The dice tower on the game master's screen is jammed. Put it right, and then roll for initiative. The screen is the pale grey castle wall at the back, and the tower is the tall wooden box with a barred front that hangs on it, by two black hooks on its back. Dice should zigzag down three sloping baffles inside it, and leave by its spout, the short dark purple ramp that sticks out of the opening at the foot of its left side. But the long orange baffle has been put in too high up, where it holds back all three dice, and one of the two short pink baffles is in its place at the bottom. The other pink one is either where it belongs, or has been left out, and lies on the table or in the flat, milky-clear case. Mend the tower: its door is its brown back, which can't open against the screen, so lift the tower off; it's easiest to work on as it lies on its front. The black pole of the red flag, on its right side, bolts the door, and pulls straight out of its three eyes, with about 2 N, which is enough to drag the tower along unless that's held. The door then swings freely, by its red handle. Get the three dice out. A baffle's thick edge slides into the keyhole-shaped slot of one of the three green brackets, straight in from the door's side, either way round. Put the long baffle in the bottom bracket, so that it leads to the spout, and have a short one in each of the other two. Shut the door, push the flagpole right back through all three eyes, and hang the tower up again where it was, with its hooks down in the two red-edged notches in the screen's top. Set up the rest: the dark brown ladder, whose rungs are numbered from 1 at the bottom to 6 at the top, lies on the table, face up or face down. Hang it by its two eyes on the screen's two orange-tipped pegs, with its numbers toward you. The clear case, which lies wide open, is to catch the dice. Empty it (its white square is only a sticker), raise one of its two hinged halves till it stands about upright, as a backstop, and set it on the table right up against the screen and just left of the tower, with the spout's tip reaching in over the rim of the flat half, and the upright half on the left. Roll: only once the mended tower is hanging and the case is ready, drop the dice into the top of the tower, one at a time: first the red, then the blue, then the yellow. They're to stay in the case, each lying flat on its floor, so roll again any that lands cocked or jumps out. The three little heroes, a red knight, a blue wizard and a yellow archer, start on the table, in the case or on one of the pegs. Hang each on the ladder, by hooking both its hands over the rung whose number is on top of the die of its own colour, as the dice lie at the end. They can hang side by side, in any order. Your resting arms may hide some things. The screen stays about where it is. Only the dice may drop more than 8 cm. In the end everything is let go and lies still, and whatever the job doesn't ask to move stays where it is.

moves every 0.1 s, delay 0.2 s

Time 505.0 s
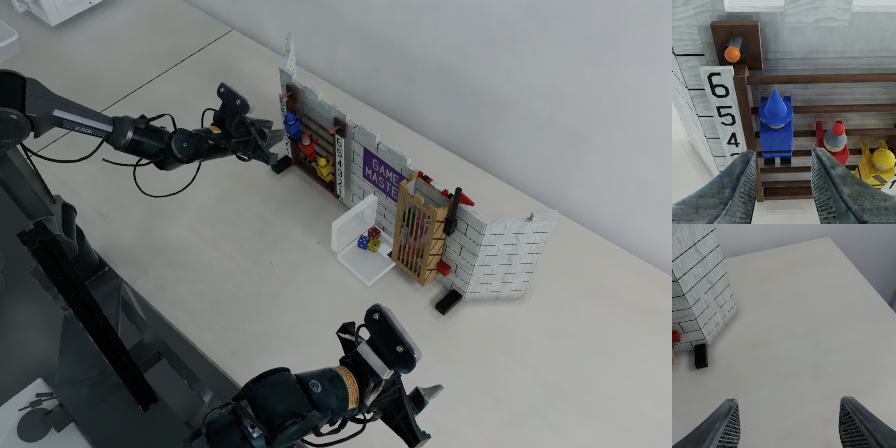C552 R530682328572556542551500414055 L472704458567539563569498428032

L482493463499502502500
L485498472499502503500
L491500483500502503500
L496501490
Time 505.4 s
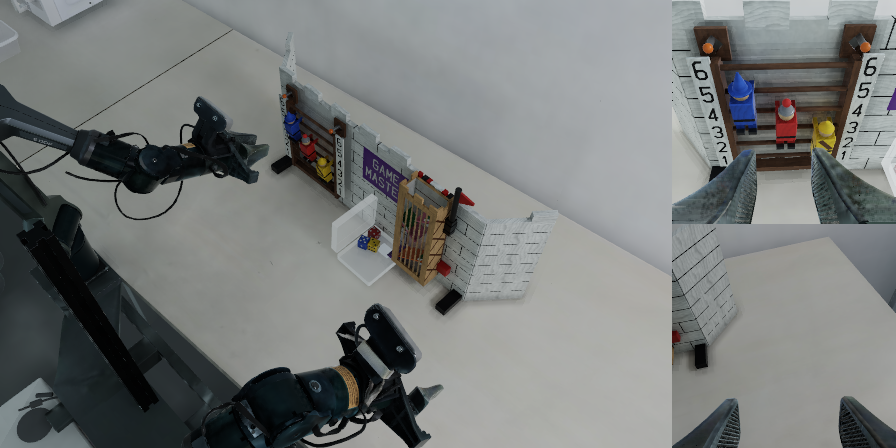C552 R530682328572556542551500414055 L466699445568539562568498427032

L499501494
L501501495
L501500494
L502500494
